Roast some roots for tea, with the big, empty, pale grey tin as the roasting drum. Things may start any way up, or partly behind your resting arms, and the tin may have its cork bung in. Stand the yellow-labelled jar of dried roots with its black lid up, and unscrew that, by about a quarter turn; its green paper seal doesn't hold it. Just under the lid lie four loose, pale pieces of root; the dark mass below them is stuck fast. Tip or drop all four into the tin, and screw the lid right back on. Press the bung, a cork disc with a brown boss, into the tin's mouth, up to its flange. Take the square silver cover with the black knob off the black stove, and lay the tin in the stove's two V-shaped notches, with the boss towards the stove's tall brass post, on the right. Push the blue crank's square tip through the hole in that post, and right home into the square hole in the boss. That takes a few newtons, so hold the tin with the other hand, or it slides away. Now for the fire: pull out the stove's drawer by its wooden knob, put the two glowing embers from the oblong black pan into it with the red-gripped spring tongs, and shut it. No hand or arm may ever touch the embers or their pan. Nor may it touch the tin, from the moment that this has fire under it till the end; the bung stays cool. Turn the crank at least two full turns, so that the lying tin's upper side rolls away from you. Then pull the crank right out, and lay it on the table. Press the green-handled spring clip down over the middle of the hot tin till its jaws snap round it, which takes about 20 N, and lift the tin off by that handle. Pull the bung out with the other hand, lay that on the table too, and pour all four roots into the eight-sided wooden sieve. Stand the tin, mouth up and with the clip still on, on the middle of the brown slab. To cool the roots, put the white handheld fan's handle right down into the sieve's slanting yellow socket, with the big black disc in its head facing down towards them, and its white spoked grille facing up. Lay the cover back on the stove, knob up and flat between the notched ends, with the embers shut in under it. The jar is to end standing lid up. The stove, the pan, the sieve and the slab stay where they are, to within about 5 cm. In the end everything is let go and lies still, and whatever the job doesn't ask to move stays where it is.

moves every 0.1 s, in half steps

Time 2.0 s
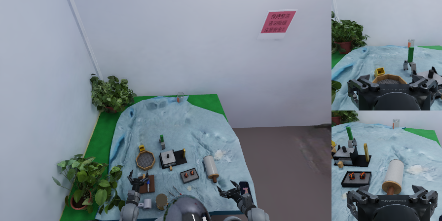C548 R590792350472556578594500533102e593756205 L448792376507525597600501493102e432769212

R504536532493500514500
R508572565488498525500
R504594588480508525500e568566602
R496600594473518520500e606524603
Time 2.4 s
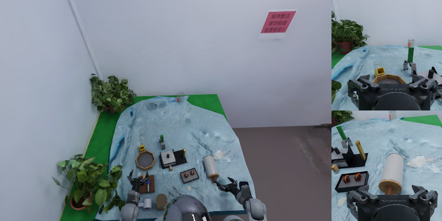C548 R591805361467559574594516529102e601764216 L448792376507525597600501493102e432769212

R476588587473522514500
R475586571470524504500
R478552535482510501500e574480571
R489514509
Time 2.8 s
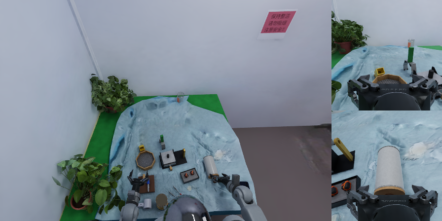C548 R587819376474568568596526511102e623761235 L448792376507525597600501493102e432769212

R500504500
hold
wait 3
R493512514
R486524527
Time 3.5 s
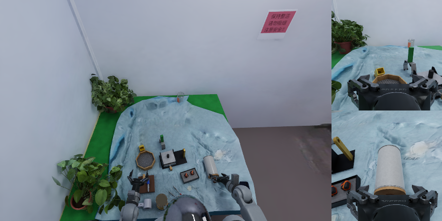C548 R586821377473569568596526512102e624762238 L448792376507525597600501493102e431769212

R486530533e521502541
R486530533500502500500e529494544 Le476492502
R490534529 Le472492504
R488532529
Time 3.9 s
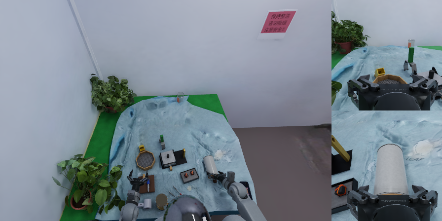C548 R583827383474569568596526511102e627763246 L448792376507525597600501493102e428768212

R495522522e522490535
R497512514e534474530
R502508504500500498460
R498504502500500500460
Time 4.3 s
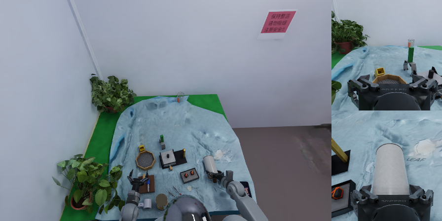C548 R583830386474568568596526511087e631761250 L448792376507525597600501493102e428768212

R500502500500500500460e519482511 Le488496501
R500500500500500500460e519480511 Le488496501
R502500498500498498460
R500500500500500500460
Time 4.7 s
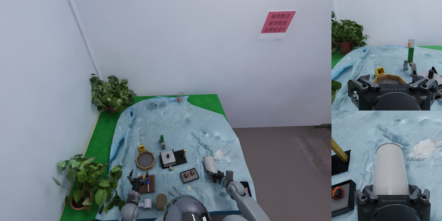C548 R583830386474568568596526511082e634758252 L448792376507525597600501493102e427768213

R500470500502498496490
R500440500504496494490
R496440502513484483490e545438515
R494460500520474473490e553426521
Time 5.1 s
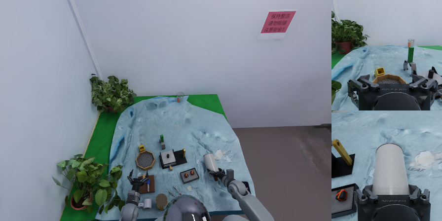C548 R583821387475566570597520516082e638752252 L448792376507525597600501493102e427768213

R495480492520470467490
R491482491522470467490
R491476491524464461490
R491472491527460458490
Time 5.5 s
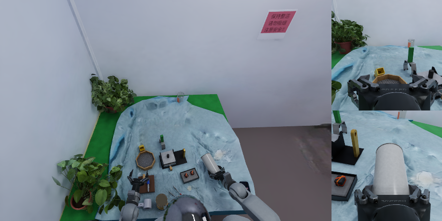C548 R582816386474559576589484542082e646738256 L448792376507525597600501493102e427768213

R490470493527456456490
R491472491527456454490
R492468494529456452490
R491468491529454454490
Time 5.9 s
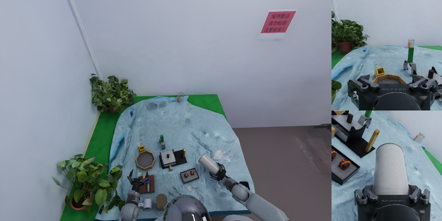C548 R581809385468552579559446560082e651724263 L448792376507525597600501493102e427768213

R492470494529452456490
R496472496529454456490
R498476500529454456490
R494476502529452456490
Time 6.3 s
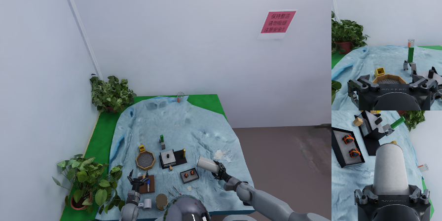C548 R579803384456548576515420558082e654711269 L448792376507525597600501493102e426768214

R495478510531454458490 L543498519498516500500
R491478517533452460490 L586496536496530500500
R490482525534452462490 L607488547496536500500
R490482533536454462490 L615492547494540500500
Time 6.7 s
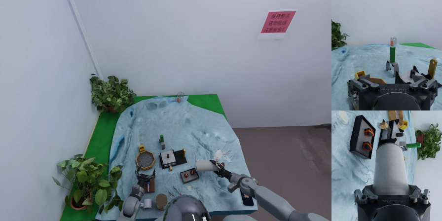C548 R576800386443546568469411534082e653715269 L466791382527528592596499472102e420773225

R487484539538456464490 L603490545496536502489e455530603
R483484541538454468490e480598497 L590494540498530502489
R483488545536452468490e477592515 L598496538498532502487
R485488549538452468490 L604496541496534504492
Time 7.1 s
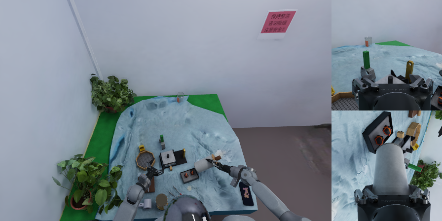C548 R572800392431546556441420494082e649732270 L488790390549531582586499449089e414778246

R485486549538452468490 L598496540498534504487
R483490547536452470490 L592496536498530504489e483504611
R481490547536450470490 L594502536498530504489e489498618
R483492547536450468490e485510583 L604498537500536504493
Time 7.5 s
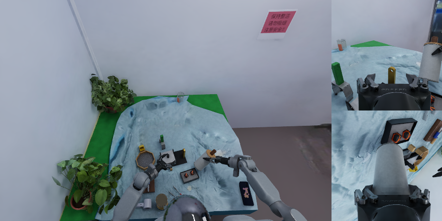C548 R568800399424551541435443450082e645742282 L509789397566533567571501430075e412779270

R481494547536450470490e484498587 L596500536498534506487
R479498545536448468490 L588500536498530506489
R475506541536448468490 L594498532498530506487
R474506538536448470490 L600498532497532508492
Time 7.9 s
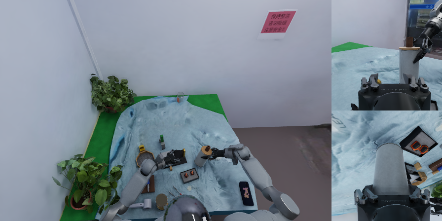C548 R565801406425560527448472419082e641742297 L526788402578536552555502416062e416778291

R472512532532450472490 L610494533495532514493e543456641
R470514528530450472490 L612492535491532519500e555438650
R477534519521464481490 L609484527486526525500
R483550513513480491490 L597482524484518531500
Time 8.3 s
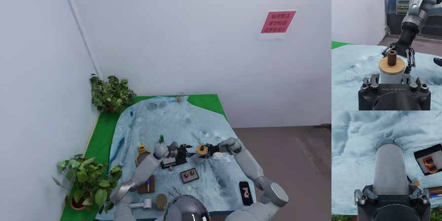C548 R560808411430570516477499403082e635742311 L553785407581551528533499405056e428765321

R496540502502492496490e493494518 L557486514491510519500
R496510500e501486510 L501500520503502512500e493446540
R502496506 L492516501e494490506
R500496504
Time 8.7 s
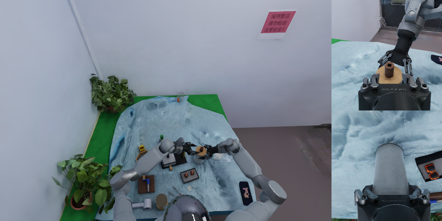C548 R559811411431571514479499402082e634741313 L556785408578557524530500405056e428753333

L500494504
R498496502 L500494504
R498496502 L500494504
R496496502 L500496502
R496496502 L500496502
R498496502
R498496502
R498496502
R496496502
R496496502
R498496500
R498496500
R498498502
R498498502
R498498502
R496496500
R496496500
hold
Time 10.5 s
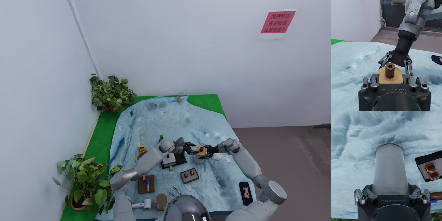C548 R559811411431570514479499402082e634741313 L556784409578557525530500405056e428752333

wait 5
R500506500502500498490 L514516503
R500512500 L524528506
R500514496 L526532504498498500500
R500512496e506484504 L520528505e507484514
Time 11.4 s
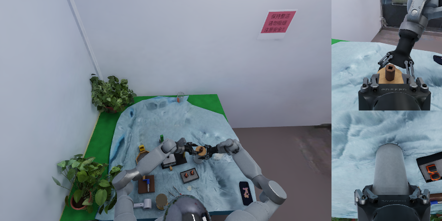C548 R559812411431571515479501402082e634741313 L559787410578557525530501405056e431753334

R500508498e506480506 L520522503e503474518
R506506498 L512518507
R506506498 L510516505
R504506498 L514512503
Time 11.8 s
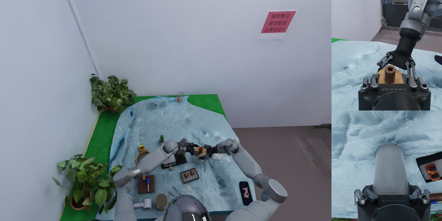C548 R558812411431570515479501402082e634739314 L563791411578557525531500405056e432750336

R504504498 L512510503e503476516
R504504498e506486502 L508508503e497470518
R504504498e506484504 L502510504
R504506498 L504512506
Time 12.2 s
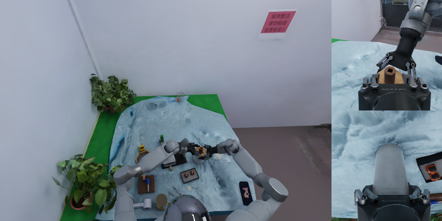C548 R559812411431570515479501402082e635737315 L564792411578557525531500405056e432746339

R502504498 L506510502500500500460
R502504498 L506506498500500500460e497476512
R502504498 L502504498500500500460e495476512
R502504498 L498504500500502502474
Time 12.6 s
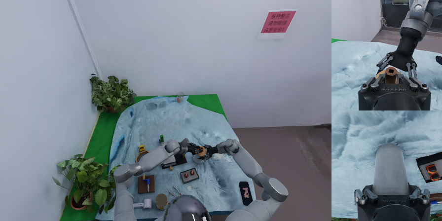C548 R559812411431570515479501402082e635737315 L565792411578557525531500405028e432744340

R502504498 L498504500500500502474
R502504498 L500504500500500502474
R502504498 L500504500
R502504498 L500504500
L500504500
L500504500
L498504500
L498504500
L498504500
L498504500
L498504500
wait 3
L496488500
L494474500
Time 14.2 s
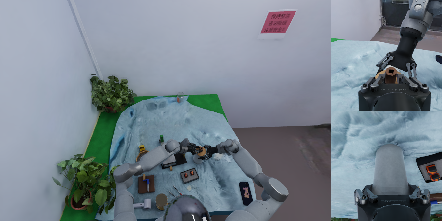C548 R558812411431570515480501402082e635737315 L565792411578558525530500405028e432742341

L492462501
R504504502 L492454505e481462511
R506504502 L483450487503502492490e460462503
R506502502 L476452466505506490490
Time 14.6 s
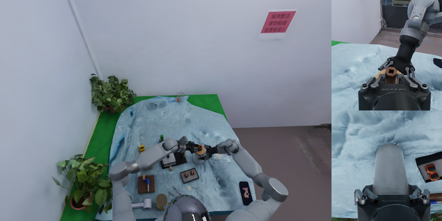C548 R558812411430570515480501402082e635737315 L561785410579556525530500405027e426738340

R506502502e504488502 L471468424505508488490
R506504502e504488504 L471472396505510486490
R506504502500502498521 L490500377501510490490e435514456
R504502502500502498521 L514514375498506494490e460518465
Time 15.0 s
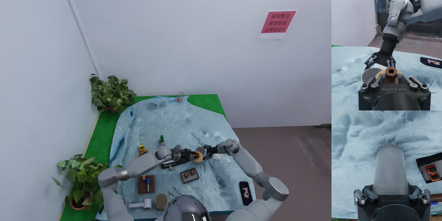C548 R559813411431571515479501402083e635735315 L555783395583551523527500404027e413739333

R502500500500500498518 L545542387
R494494500500498500506 L564562406496502500490
R514472497 L584570441496500502490
R535450492 L592574466498498504490e581534523
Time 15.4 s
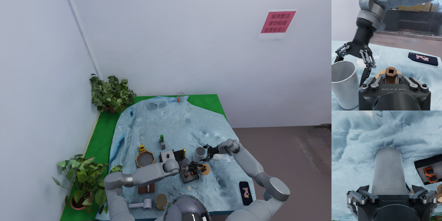C548 R562812410432572514480500402102e637734314 L569798376582553521526498404027e421749332

R546438495 L591574492500496506490e591528526
R544436495 L590574502500496506490
R522456499 L580566509500494504490
R504478504 L568564508500494504490
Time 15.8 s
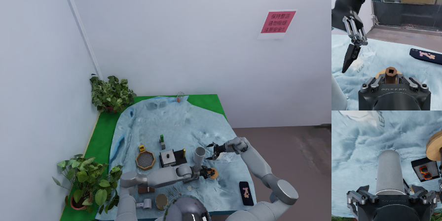C548 R571803409432572515479501402102e641729310 L586813375579557523529499404027e439755335

R490490501 L541562511
R490492501 L522560507500498502490e536510500
R492492501 L506550506e518504499
R492492501 L506530502
